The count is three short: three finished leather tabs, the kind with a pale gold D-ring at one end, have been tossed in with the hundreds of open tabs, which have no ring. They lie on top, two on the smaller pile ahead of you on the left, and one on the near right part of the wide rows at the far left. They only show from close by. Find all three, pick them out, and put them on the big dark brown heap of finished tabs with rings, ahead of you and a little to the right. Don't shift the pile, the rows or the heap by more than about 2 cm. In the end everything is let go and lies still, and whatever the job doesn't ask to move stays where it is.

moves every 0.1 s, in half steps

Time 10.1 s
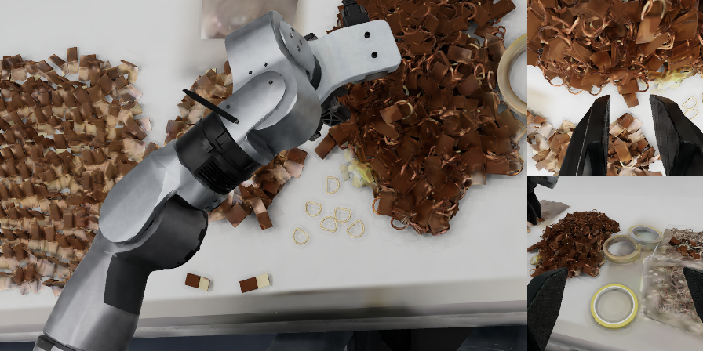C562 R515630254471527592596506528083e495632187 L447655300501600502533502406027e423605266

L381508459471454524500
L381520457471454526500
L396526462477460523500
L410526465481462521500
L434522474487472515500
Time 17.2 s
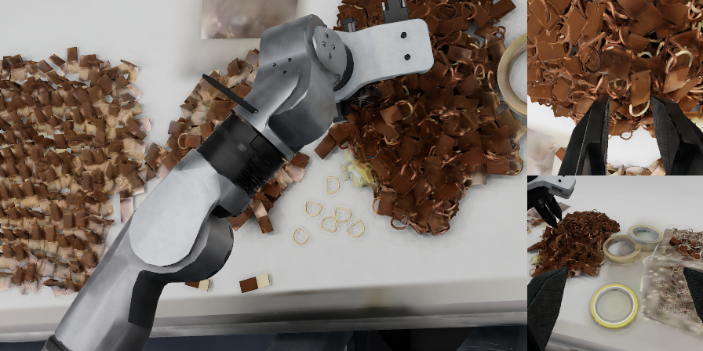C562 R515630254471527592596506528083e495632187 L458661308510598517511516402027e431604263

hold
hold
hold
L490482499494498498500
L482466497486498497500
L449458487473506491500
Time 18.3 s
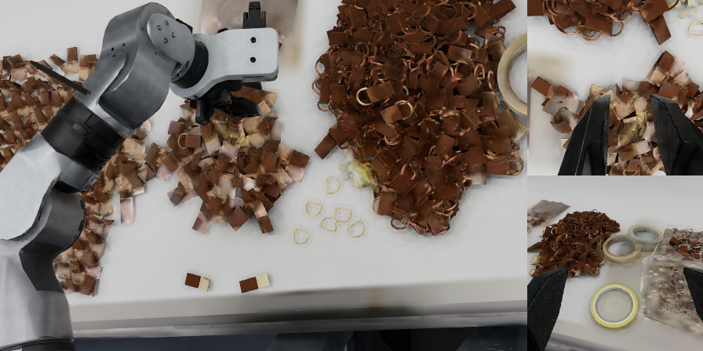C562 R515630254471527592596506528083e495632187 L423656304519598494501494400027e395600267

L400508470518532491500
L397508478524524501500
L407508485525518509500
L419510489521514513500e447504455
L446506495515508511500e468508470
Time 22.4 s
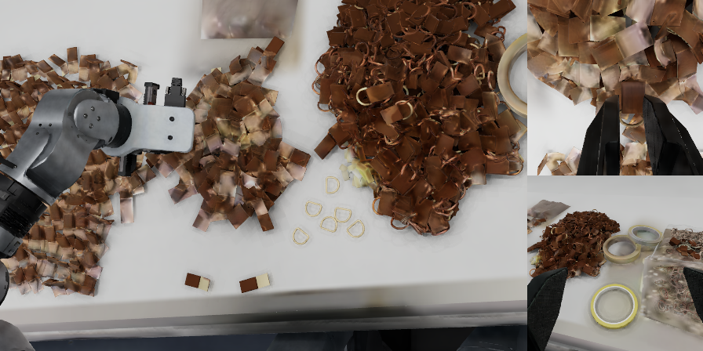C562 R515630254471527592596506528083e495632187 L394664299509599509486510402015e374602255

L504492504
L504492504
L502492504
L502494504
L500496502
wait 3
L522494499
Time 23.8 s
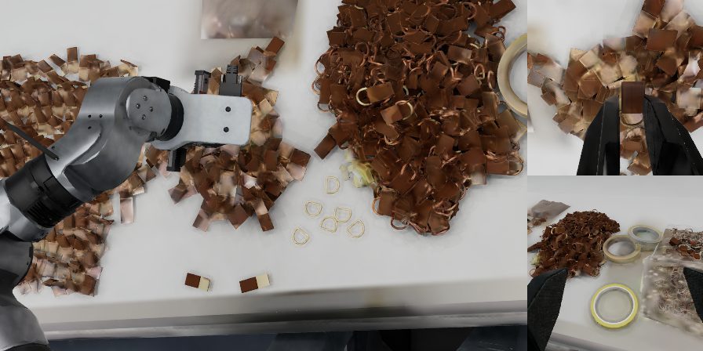C562 R515630254471527592596506528083e495632187 L418659298511599510486511402015e384602262

L635486484502492500490
L631488487504490502490e604524538
L632494489504490500490e616526526
L624496499508488500490
L610506502508488500490
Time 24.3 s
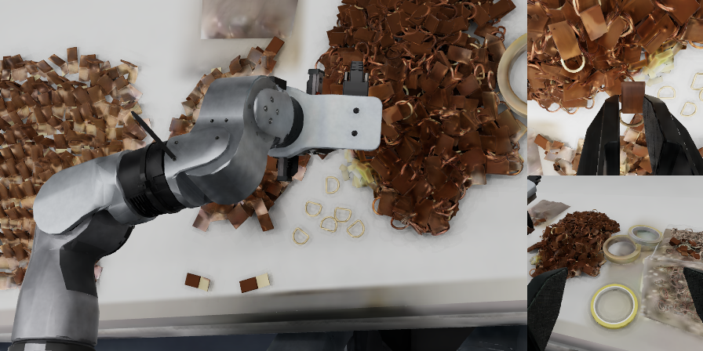C562 R515630254471527592596506528083e495632187 L451658293513599510488512401015e408607268

L599514506510488501490
L573526508508488502490
L557532511508492502490
L531532512508496502490
L517532509506498502490
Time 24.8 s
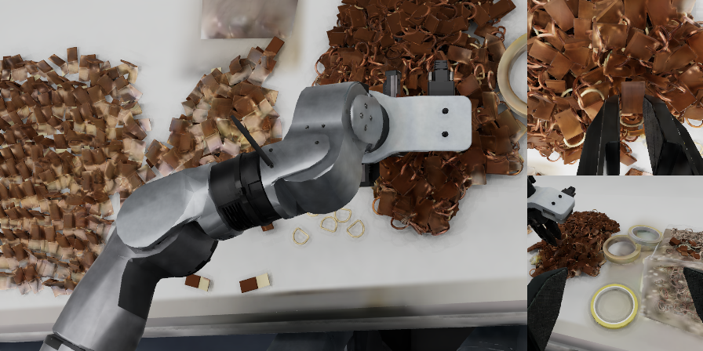C562 R515630254471527592596506528083e495632187 L466664292513598514494514401015e425610265

L504520508504500502514
L502510504504502502514
L500504502504502502511
L500504500
L500504500
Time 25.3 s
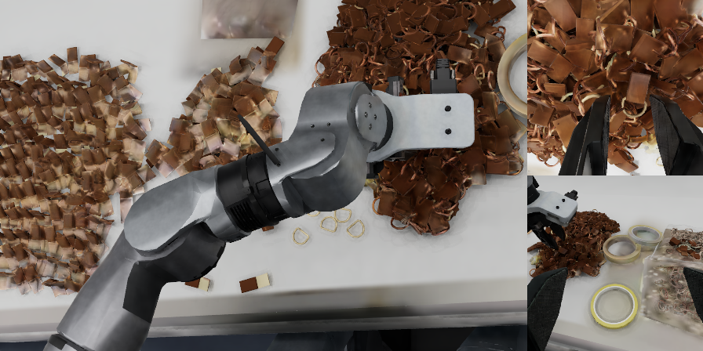C562 R515630254471527592596506528083e495632187 L466665293513598514496515401027e426611264

L500504500
hold
hold
hold
hold
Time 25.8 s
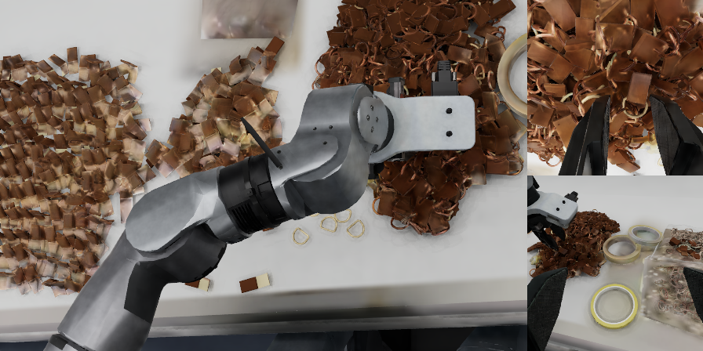C562 R515630254471527592596506528083e495632187 L466666293512598515495516401027e425611264

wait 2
L496474496
L490448493
L460426474500500500540
L435422454498500500540
L439442447496502498538
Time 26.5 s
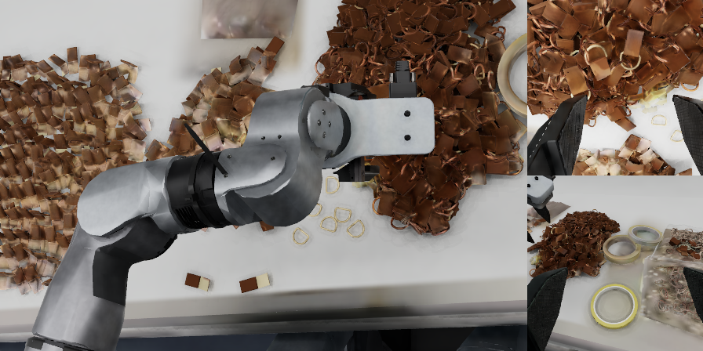C562 R515630254471527592596506528083e495632187 L457654290511598517495518402067e417606268

L457462452496504498519
L482480471496502496507
L491490486
L502492496
L502492500
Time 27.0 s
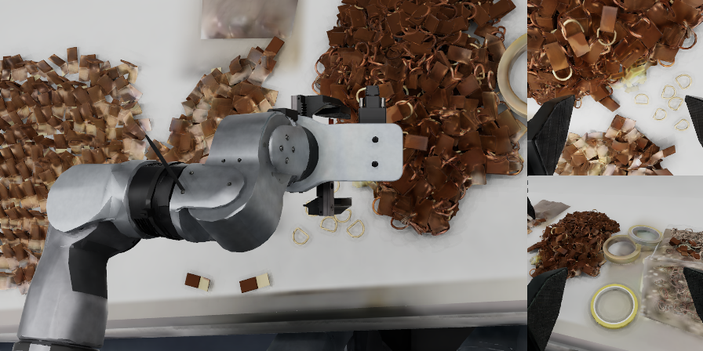C562 R515630254471527592596506528083e495632187 L453652285511598515493516402079e411604269

L502492502
L502492502
L502494502
hold
hold
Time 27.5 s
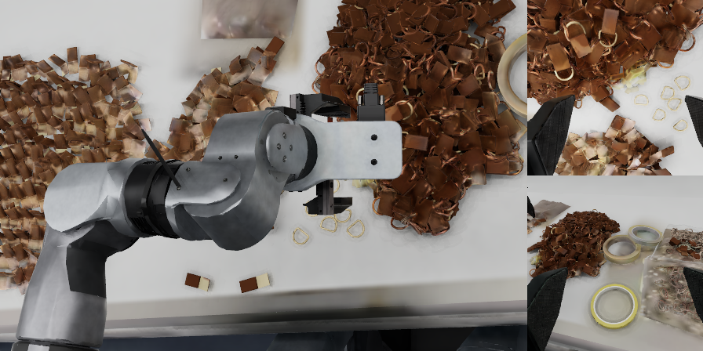C562 R515630254471527592596506528083e495632187 L453651285512598515494516401079e411604269

hold
hold
hold
hold
hold
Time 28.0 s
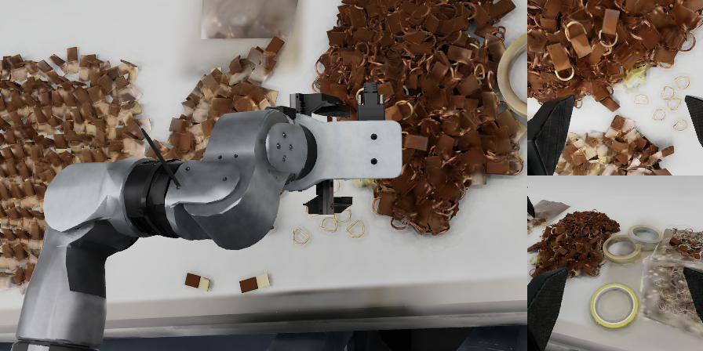C562 R515630254471527592596506528083e495632187 L453651285512598515494516401079e411604269

hold
hold
hold
hold
hold
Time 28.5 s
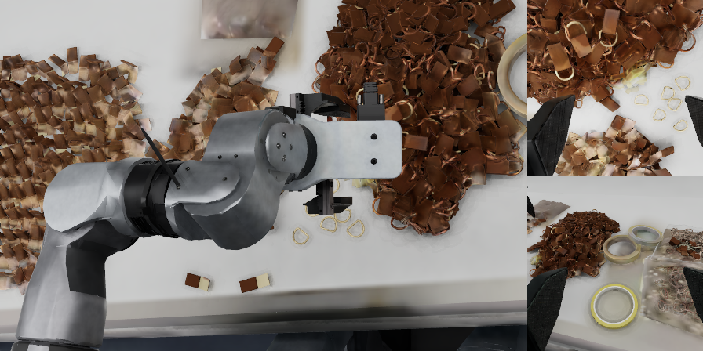C562 R515630254471527592596506528083e495632187 L453651285512598515494516401079e411603269

hold
hold
hold
hold
hold
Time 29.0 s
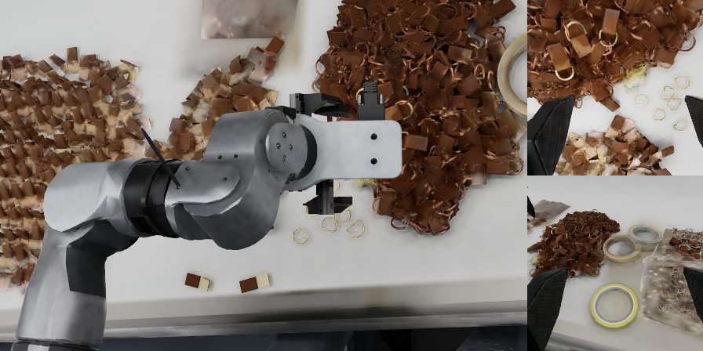C562 R515630254471527592596506528083e495632187 L453651285512598515494516401079e411603269

done
